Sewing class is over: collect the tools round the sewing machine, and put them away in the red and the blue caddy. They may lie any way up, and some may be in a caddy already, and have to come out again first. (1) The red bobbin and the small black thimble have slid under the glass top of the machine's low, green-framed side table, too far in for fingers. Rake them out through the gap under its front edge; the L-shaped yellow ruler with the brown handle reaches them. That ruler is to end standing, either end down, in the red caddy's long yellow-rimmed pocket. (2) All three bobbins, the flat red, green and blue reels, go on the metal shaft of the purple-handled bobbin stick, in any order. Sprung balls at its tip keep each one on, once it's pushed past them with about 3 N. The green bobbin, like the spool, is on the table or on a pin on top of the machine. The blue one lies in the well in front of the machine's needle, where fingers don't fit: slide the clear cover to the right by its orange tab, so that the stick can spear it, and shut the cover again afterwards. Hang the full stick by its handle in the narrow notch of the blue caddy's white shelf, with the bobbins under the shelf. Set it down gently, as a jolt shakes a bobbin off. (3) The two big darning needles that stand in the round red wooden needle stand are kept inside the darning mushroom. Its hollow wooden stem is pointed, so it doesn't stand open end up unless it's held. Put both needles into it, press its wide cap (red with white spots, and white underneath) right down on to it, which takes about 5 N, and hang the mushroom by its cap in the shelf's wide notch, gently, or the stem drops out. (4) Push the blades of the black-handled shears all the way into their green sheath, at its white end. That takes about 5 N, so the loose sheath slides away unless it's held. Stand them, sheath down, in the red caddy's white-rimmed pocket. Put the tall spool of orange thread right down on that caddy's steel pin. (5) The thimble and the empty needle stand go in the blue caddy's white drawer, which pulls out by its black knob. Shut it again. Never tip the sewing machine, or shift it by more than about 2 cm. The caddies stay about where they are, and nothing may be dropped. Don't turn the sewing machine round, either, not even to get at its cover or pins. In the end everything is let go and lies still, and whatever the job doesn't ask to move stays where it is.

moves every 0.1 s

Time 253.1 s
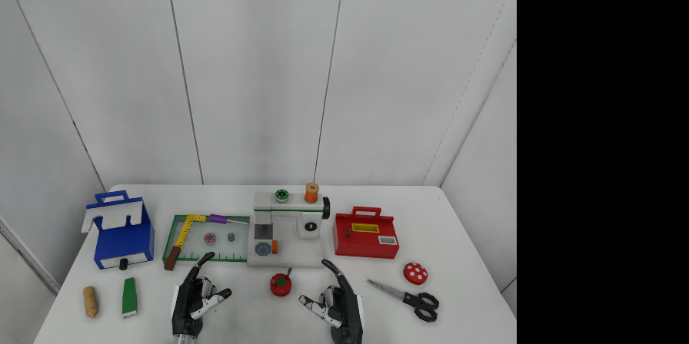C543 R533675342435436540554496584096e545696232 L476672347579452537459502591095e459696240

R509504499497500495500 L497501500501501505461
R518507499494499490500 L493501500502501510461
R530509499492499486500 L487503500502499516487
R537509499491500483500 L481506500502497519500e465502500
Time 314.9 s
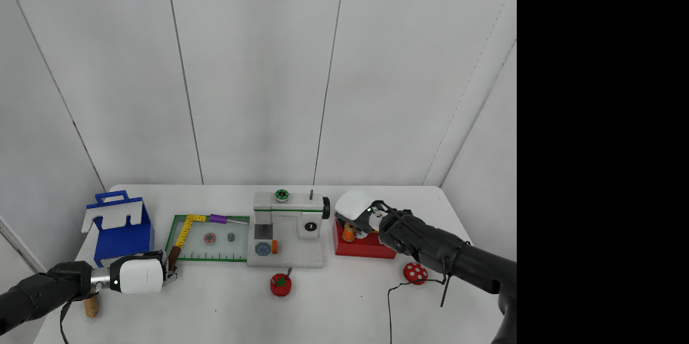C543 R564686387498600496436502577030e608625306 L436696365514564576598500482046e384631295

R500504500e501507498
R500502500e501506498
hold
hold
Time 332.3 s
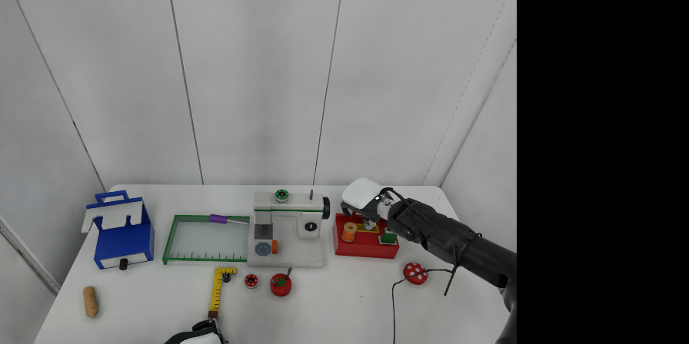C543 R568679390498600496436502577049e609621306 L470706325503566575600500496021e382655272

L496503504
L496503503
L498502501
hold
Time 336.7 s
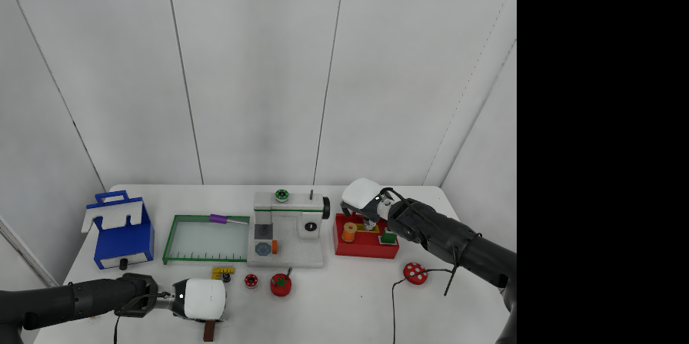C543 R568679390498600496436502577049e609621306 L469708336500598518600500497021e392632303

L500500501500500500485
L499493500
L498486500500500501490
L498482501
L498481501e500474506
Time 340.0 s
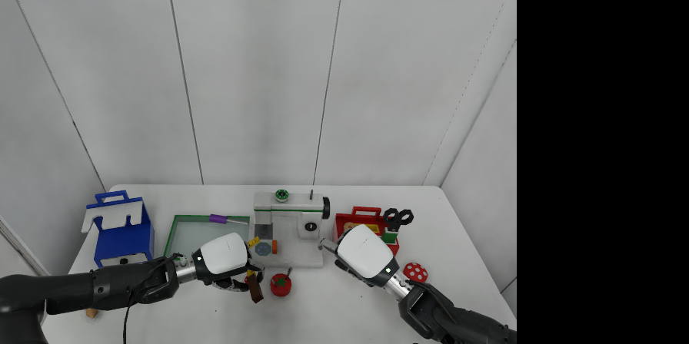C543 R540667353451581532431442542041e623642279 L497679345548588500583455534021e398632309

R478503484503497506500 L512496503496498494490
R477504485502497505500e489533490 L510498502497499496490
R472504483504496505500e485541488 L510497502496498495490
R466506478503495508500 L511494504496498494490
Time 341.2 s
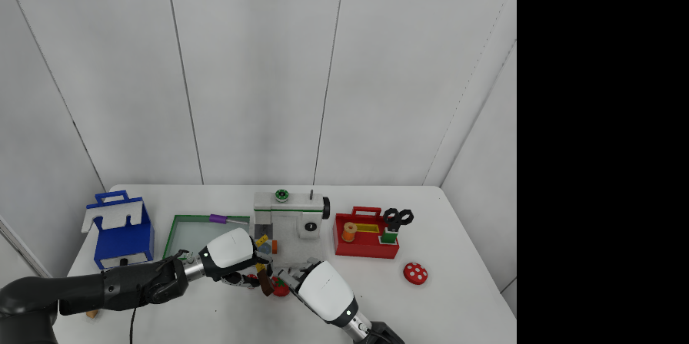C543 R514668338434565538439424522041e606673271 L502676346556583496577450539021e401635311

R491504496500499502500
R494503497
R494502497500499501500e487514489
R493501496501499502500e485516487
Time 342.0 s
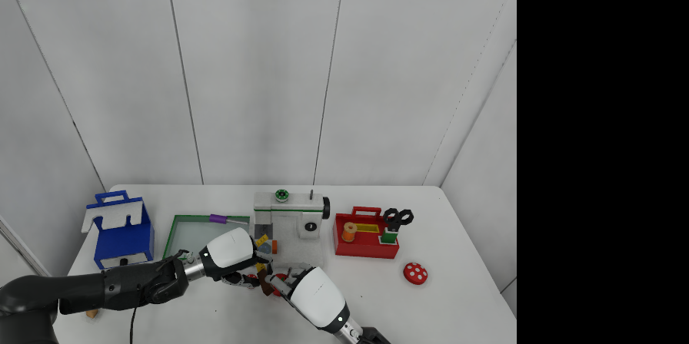C543 R509668336431563537440422520041e599681266 L502676346556583496577449539021e401635311

Re496504496
hold
hold
hold
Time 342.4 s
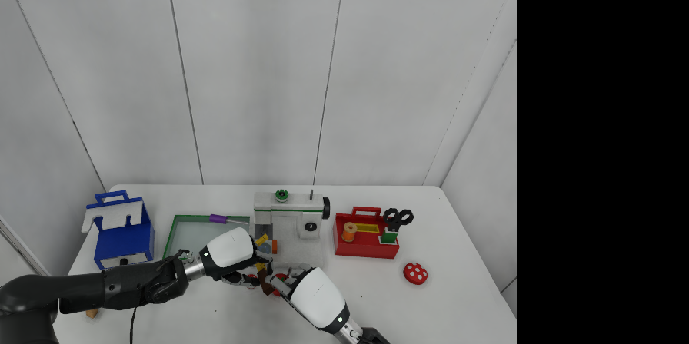C543 R509669336431562537440422520041e599681265 L502676346556583497577449539021e402635311

hold
hold
hold
R495503503
R491506506
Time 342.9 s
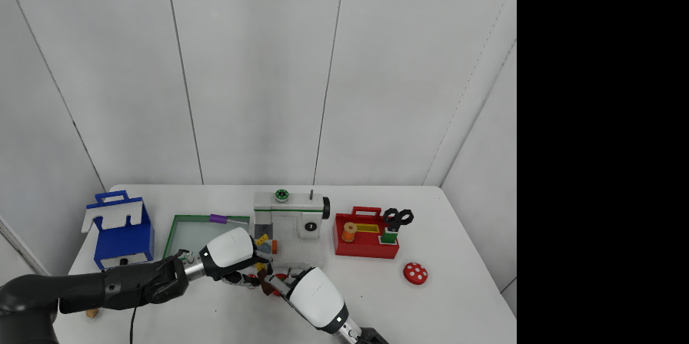C543 R509670337432563537441422521041e598682265 L502676346556583497577449539021e402635311

R490506506
R492503504500499500500
R493502502
R494503502e491505500
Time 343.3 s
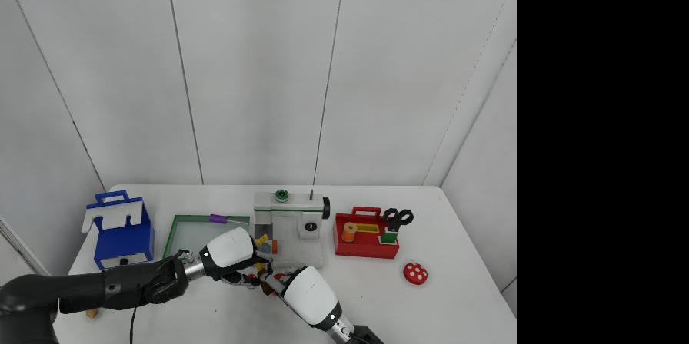C543 R506672338432564537440423522041e595683267 L502676346556583496577449539021e402635311

R493504502e490506499
R494503503
R495504503
R497502501500499500463
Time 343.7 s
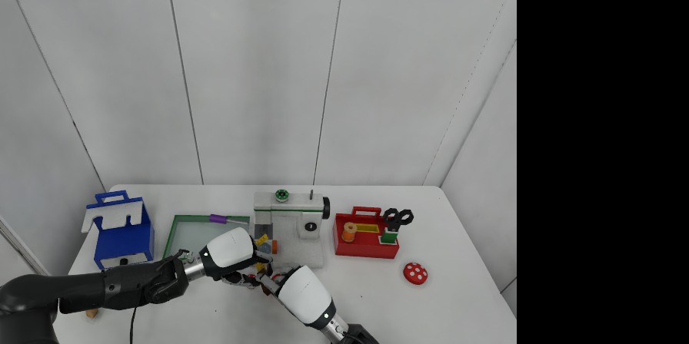C543 R504674340432564537440423522028e592685267 L502676346556583496577449539021e402635311

R498499500500499500463
R499498500501499500491
R499499499501499500491
R499500499500499500491
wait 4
L500501500500500500529
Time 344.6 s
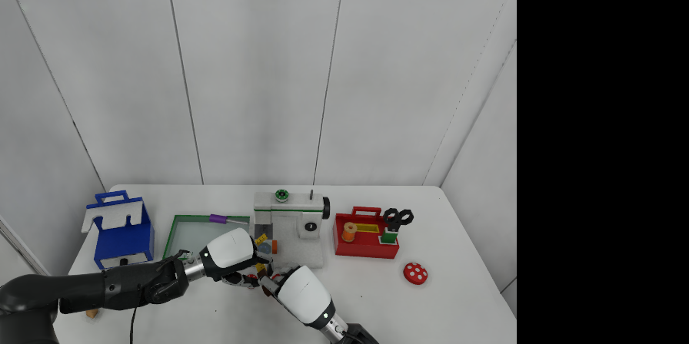C543 R504674340432564537440423521015e592685267 L502676346556583496577449539022e402635311

L500501500500500500529
L499500500500500500516
L499500499500500500506
hold
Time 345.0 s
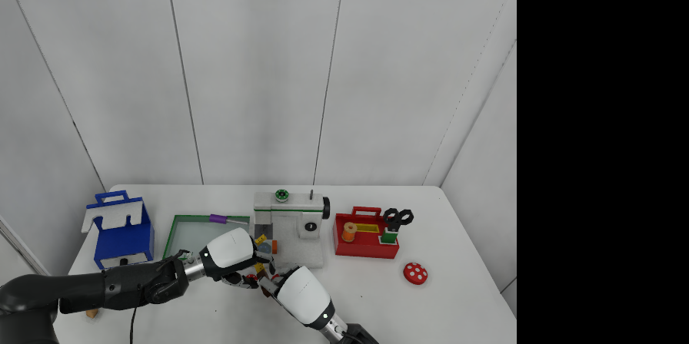C543 R504674339432564536439423521015e592685267 L502676346556583496577449539036e401634311

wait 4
L496494499
L492488498499501501500
L489485499
L488483502
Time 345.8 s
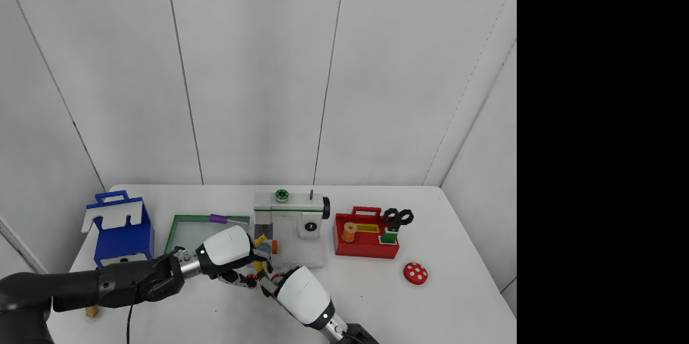C543 R504674339432564536439423521015e592685267 L500673346556583495577450539036e400632311

L492489502
L496495501
L498499499
hold
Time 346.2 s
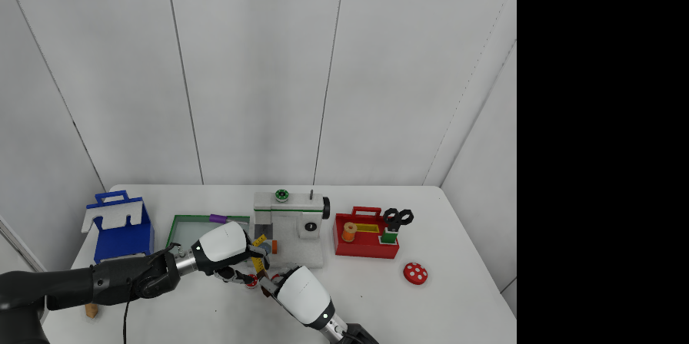C543 R504674339432564536439423521015e592685267 L499671346556583496577450539036e398630310

hold
hold
hold
R512490503501503499491 L487504501502499504509
R523481506502505498491 L473508502504498508509
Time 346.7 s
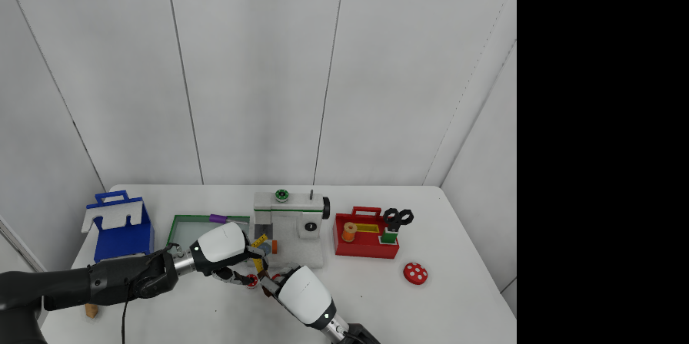C543 R505672339433564537439424521015e593684267 L497671346554584497578451539040e397629309

R520483506502504499491 L476507503503497506506
R521481506503505498491 L473508503503497507500
R525478506502505497491 L467510502504497510500
R529472506503506497491 L461511502505497511500
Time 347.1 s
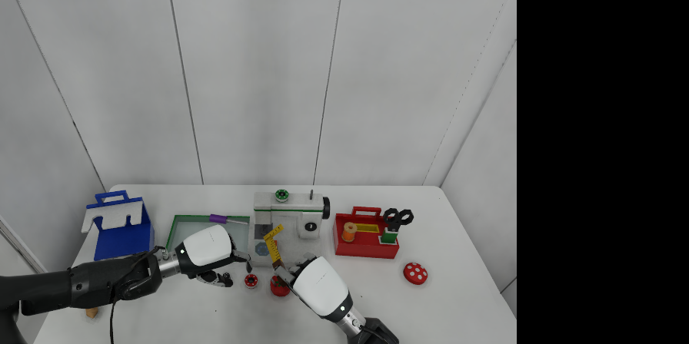C543 R514665342437565542438425523015e599681267 L486674346544590502582458538041e392625305

R520481505503505498491e507496496 L473505503504497507500
R519482505503505498491e504498496 L473506503503497507500
R523480506502506497491 L469508502504497509500
R529475507502507497491 L463511501504497510500
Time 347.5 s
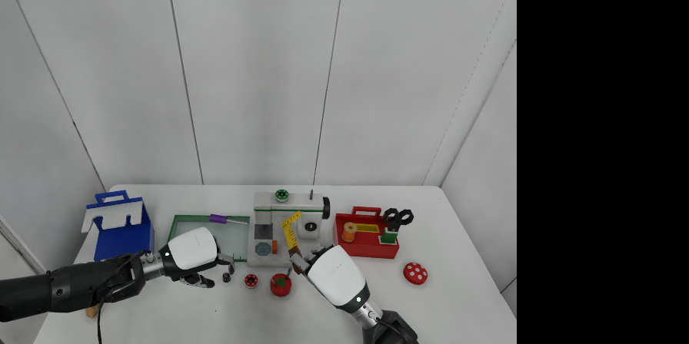C543 R522657344442565549438426525015e602678267 L475676347535593508585465539041e387621300

R520483505501505498491 L473507502503497507500
R520483507502506497491 L473507502503497507500
R524481508501507496491e506494502 L468508501504498509500
R530475511501509496491e508492503 L462510501504497511500
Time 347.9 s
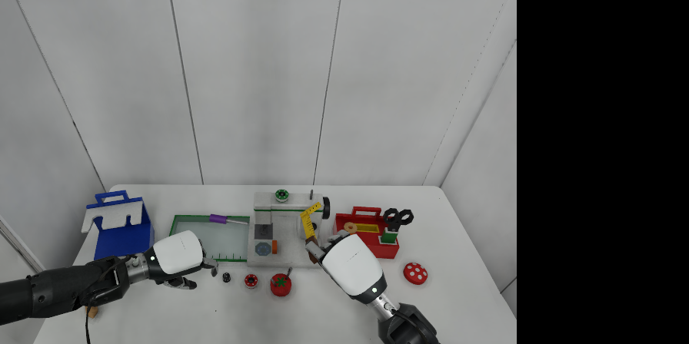C543 R531651347449567554437428530015e606675268 L464679347524596514588473540041e383618296

R520481507501506498491 L473506502503497507500
R520483507501506498491 L474506501503497506500
R525482511499508497491 L469509500504497509500
R532477515499511497491 L462512500504496511500
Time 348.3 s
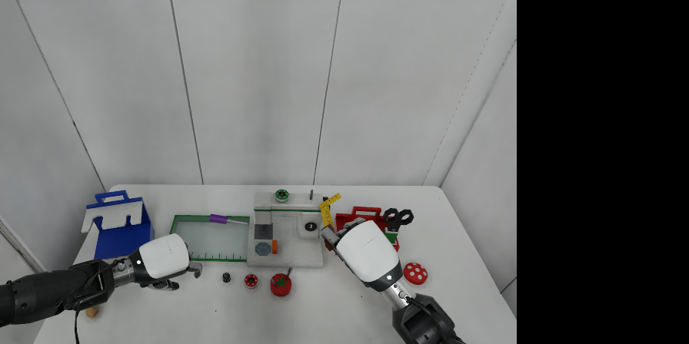C543 R540645351457570557438431537015e609671270 L454682348513597519589480541041e380615291

R520482509500507498491e499498507 L473509500502497507500
R519485509498507498491e496501508 L473508500502497506500e492500487
R523486513495509500491 L467510501504497509500
R528482517496511500491 L460512501504496510500
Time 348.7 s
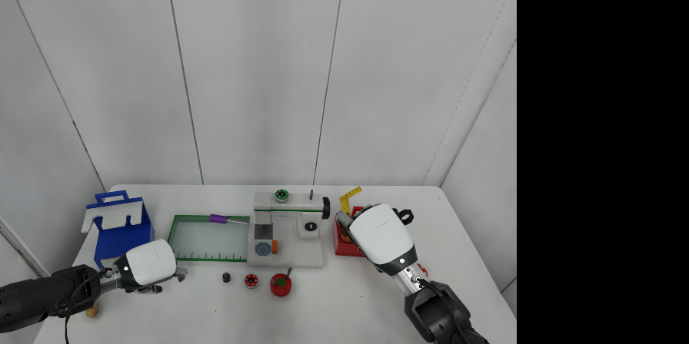C543 R548640356465574557441435548015e609669274 L443685347502597524590488542041e377614287

R519485512498508499491 L472509501502497507500
R517489512496507500491 L471508502503497507500
R520492515493508502491e492498517 L466510501504497509500
R524490518493510502491e489498520 L460512500504496510500
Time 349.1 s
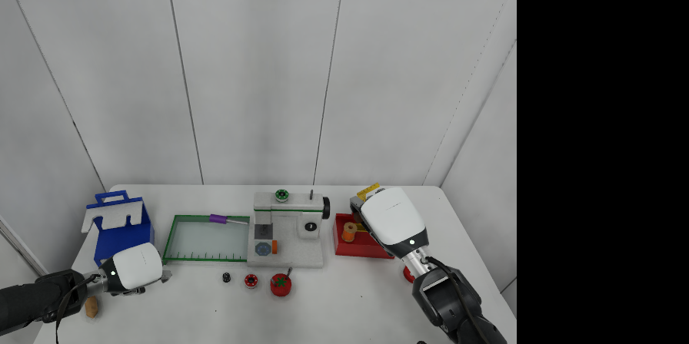C543 R556636361471578555447439559015e609665279 L432688348491595529589495545041e375612283

R521491518492509504491 L458512500502497507500
R517493517491508505491 L458512499501498504500
R516494516491508505491 L460512499500499503500
R513495515491507505491e487496522 L460513498
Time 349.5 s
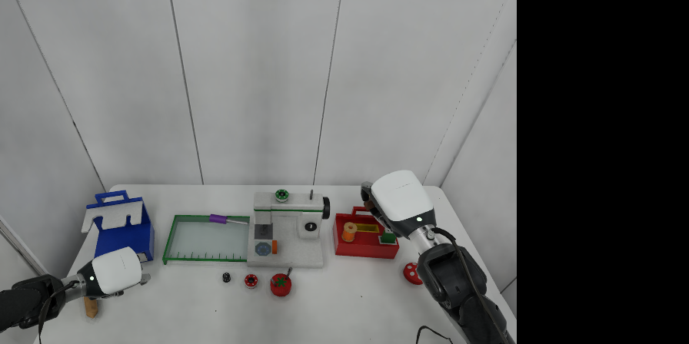C543 R562635367472584547457445572015e607662287 L418691348486594531589499546041e374612279

R511498515491506505491e484498522 L459513499
R510498515491506506491 L458513500
R509500514490505507491 L458515499
R509500514490505507491 L458515499
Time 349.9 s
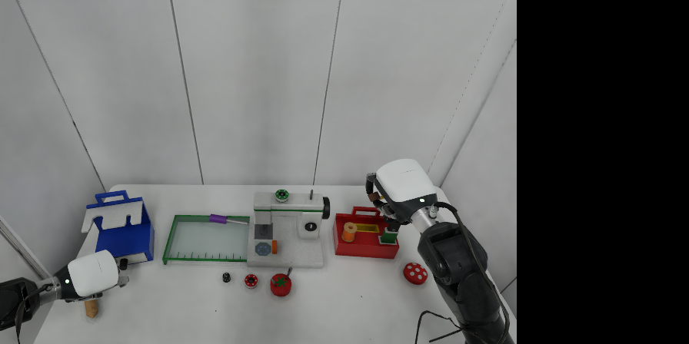C543 R566636372468587537466453582015e603660294 L403694349485594531589499546041e373613278

R509501514490506506491 L461515499
R509503515488506508491 L462515499
R508505517486506510491 L465515500
R508507518486507511491 L477512499
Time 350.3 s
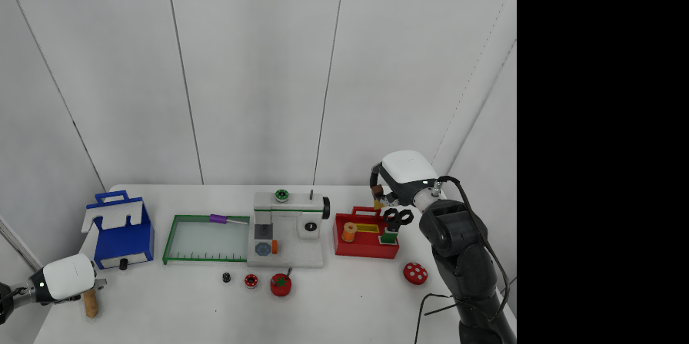C543 R569638378461589525479464591015e601655300 L389697349484594531588500547041e374616279

R507507518486507511491 L491509499
R505509518485506512491 L501505498
R505510518486507513491 L503504498
R505511518486507512491 L502503498e503497506
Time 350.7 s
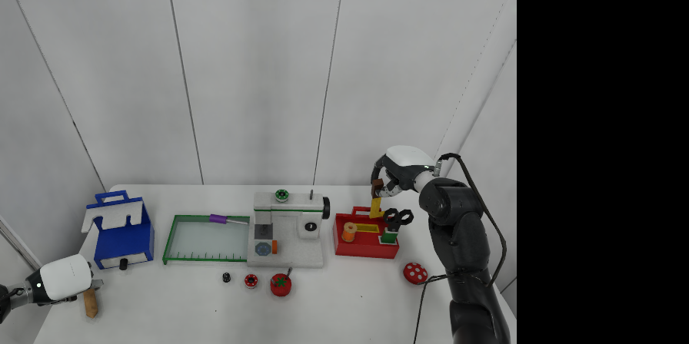C543 R572642385449585513492480598015e597650306 L388699349483594530588500548041e374617279

R504512516487507512491 L501503498e503496507
R502507510492504508491
R500507508493504506491 L502496504
R501507509493504507491 L501498502
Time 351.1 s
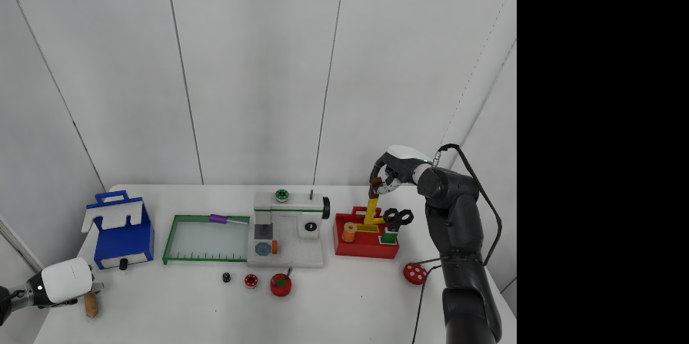C543 R573645390441580507500491600015e594647310 L388700348483594529589501547041e374617281

R500507509493504507491
R501506507494504506491
R500503504496502504491 L500501498
R500503504497502503491
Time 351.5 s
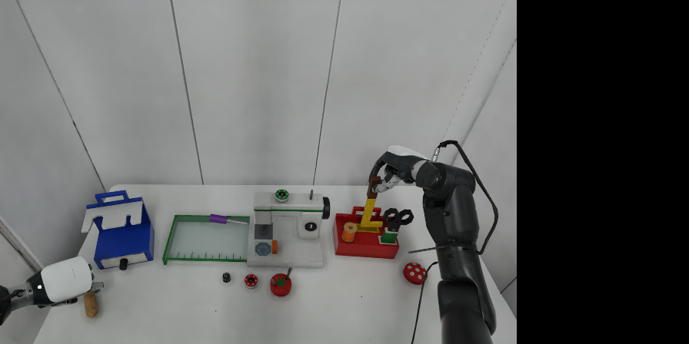C543 R574647393436577504504498600015e592645312 L388700348483594530588501547041e374616281

R500504504496502504491 Le502496505
R500505505495503505491 Le503496506
R500504505496503505491
R499502503498501503491 L502498503
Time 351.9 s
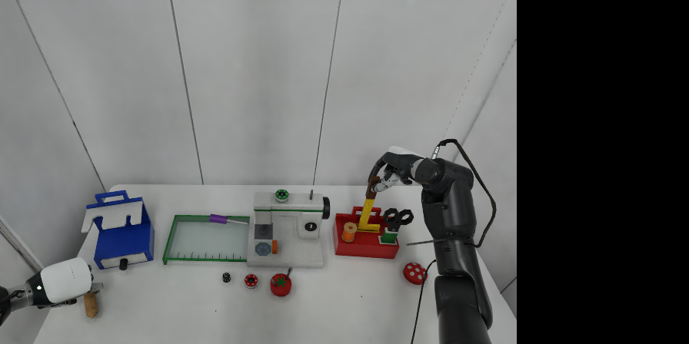C543 R574649394432574503508504600015e591643313 L388700348483594529588501547041e375615282

hold
hold
hold
hold
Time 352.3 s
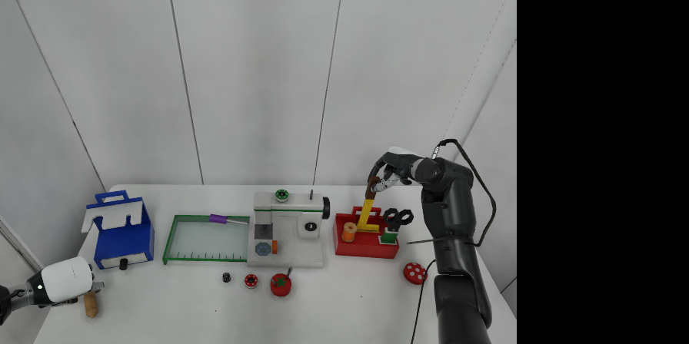C543 R574649394432573502508504600015e590643313 L388700348484594529588501547041e375615282

hold
hold
hold
R501504504
R502508507501500500491
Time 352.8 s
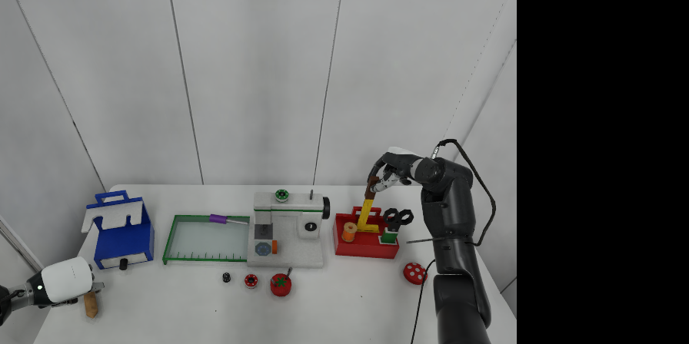C543 R574650395431573502508504600015e590643314 L388700348484594529588501547041e375615282

R502507505
R502507504
R503506505501500500491
R503506504
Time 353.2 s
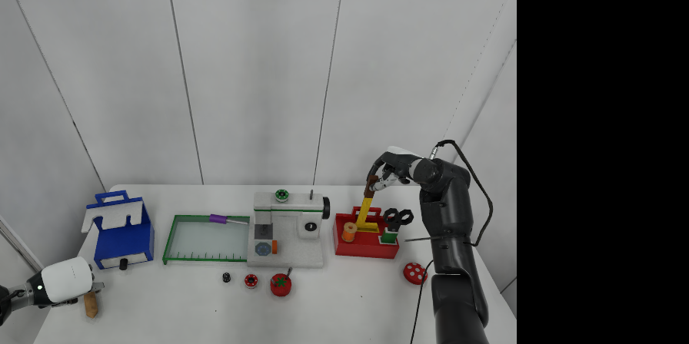C543 R574651397431573503507502600015e589644314 L388700348484594529588501547041e375615282

R501507502
R500509500
R500510499
R501509499
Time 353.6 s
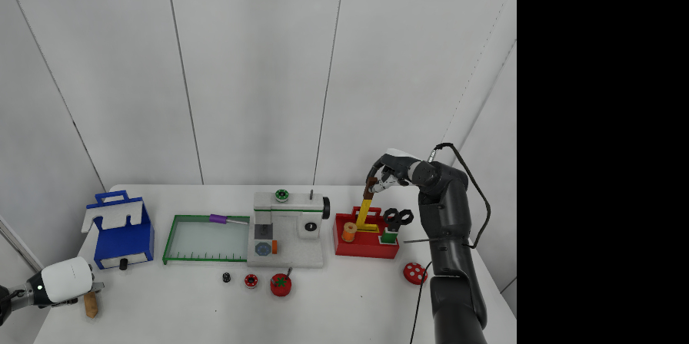C543 R574653398431572503508503600015e589645313 L388700348484594529588501547042e375615282

R501507499e495508499
R500503499e495506500
R499502499
hold
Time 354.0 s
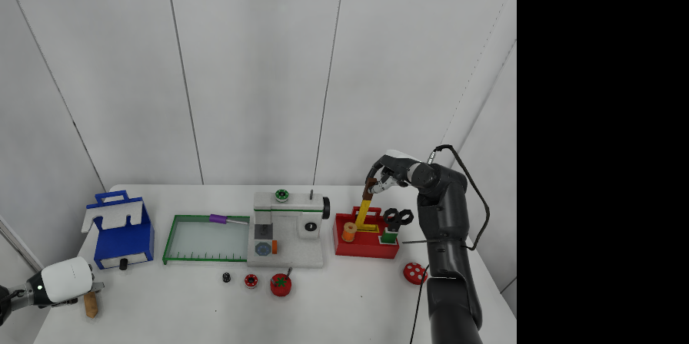C543 R574654398431572504508502600015e588646313 L388700348484594529588501547042e375615282

R501502499
R501502499
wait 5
R500509500
R500517500
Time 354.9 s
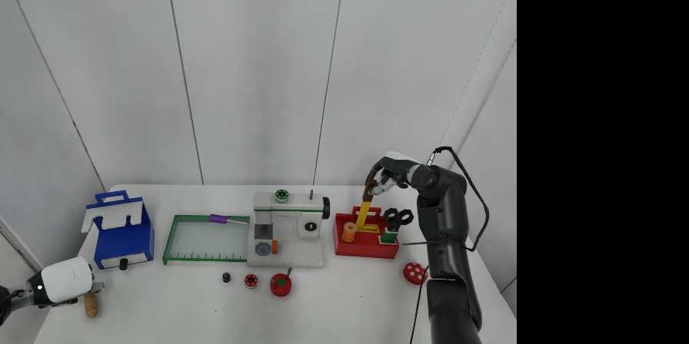C543 R574656397431572503507502600015e588647313 L388700348484594529588501547042e375615282

R500516500
R500514500
R501513501
R501512501
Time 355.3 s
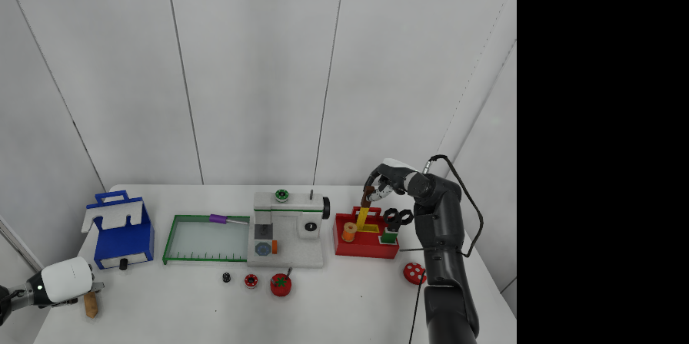C543 R574661397431573503507502600015e587651312 L388700348484594529588501547042e375615282

R501511501
R500509500
R500508500e493507500
R500508501e493507500
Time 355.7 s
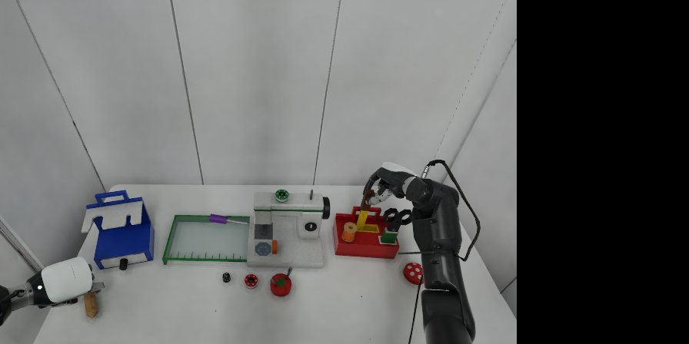C543 R574664397432573504507502600015e586653311 L388700348484594529588501547042e375615282

R499508501
R500507500
R500504500
R500504500
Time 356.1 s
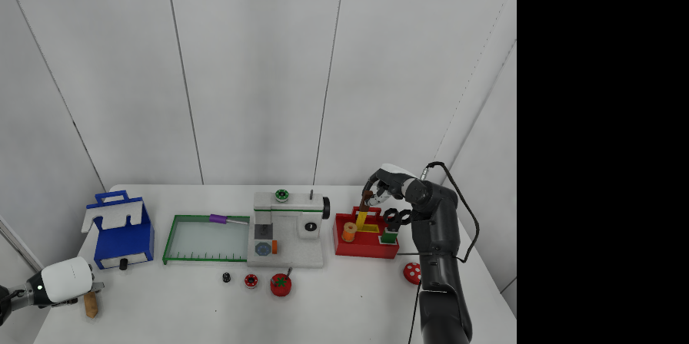C543 R574665397431572504507502600015e585654311 L388700348484594529588501547042e375615282

R500504500
R501504500
R501504500
R500503500
R500503500
R501503500
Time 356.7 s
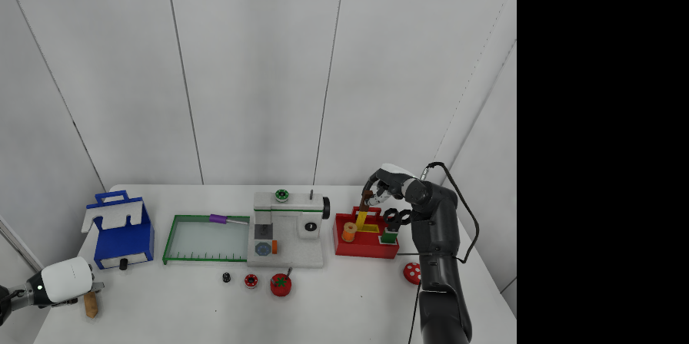C543 R574665398431572504507501600015e585654311 L388700348484594529588501547042e375615282

R501502500
R500502499
R500502499
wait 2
R501501500500501499529
R501501500500501499529
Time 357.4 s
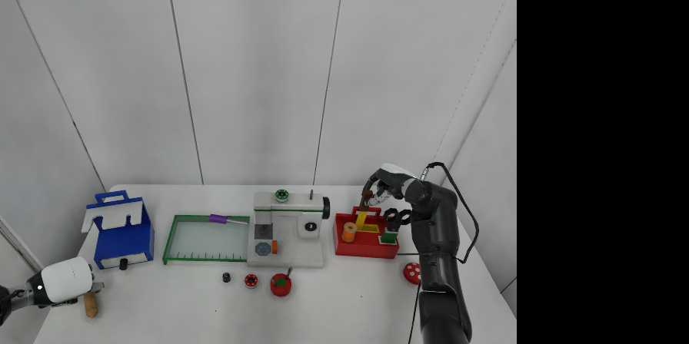C543 R574666398431573504508502600023e585654311 L388700348484594529588501547042e375615282

R500501499500500499516
R498495501501499501506
R498493502
R499494502
